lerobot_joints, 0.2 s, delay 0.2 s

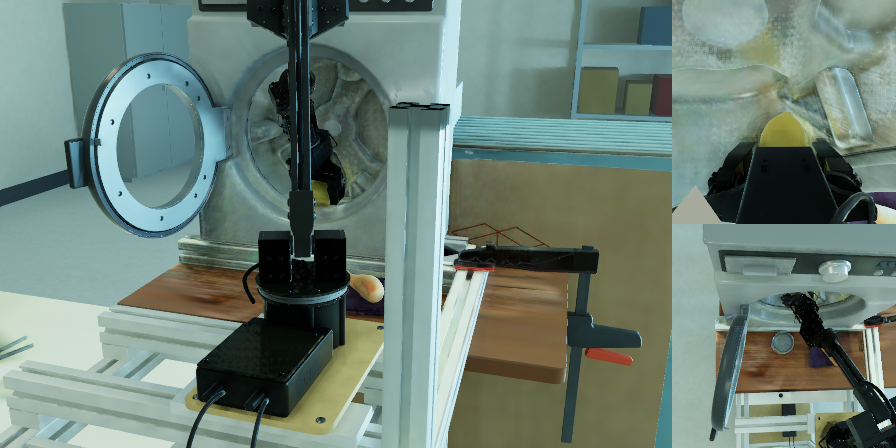R joints 23 13 18 -22 37 52, 364 118 124, 46 -6 -88, -24 -97 -6, 50. Camera -623 -256 392, 90 32 -29, 33 -94 0
{"j1.pos": 22.6, "j2.pos": 12.8, "j3.pos": 18.5, "j4.pos": -22.4, "j5.pos": 36.7, "j6.pos": 52.4, "grip.pos": 98}

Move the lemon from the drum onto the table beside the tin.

{"j1.pos": 23.3, "j2.pos": 13.3, "j3.pos": 17.5, "j4.pos": -23.5, "j5.pos": 36.8, "j6.pos": 53.5, "grip.pos": 0}
